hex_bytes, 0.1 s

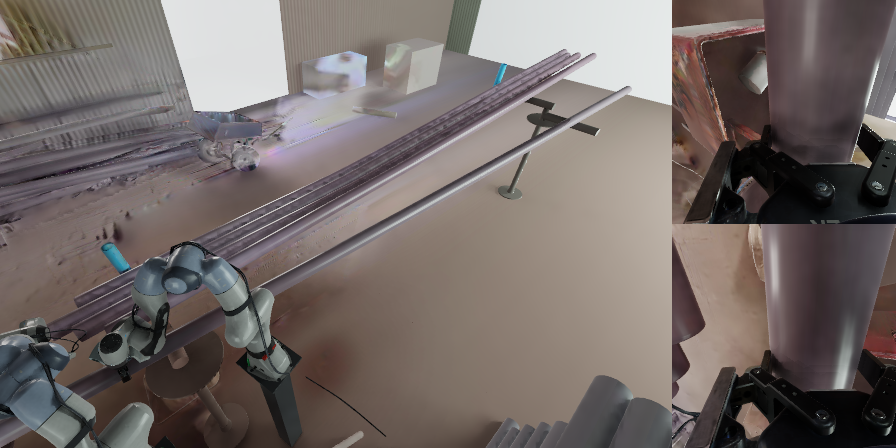R -922 1402 635, -36 92 16, 56 35 -75, 88. L -1142 1397 481, 31 62 -73, 40 -78 -49, 88. Camera 1242, 0 67 75, 100 0 0

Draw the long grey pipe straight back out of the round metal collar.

8777EE7DF80080080074287980A7ED800800800742
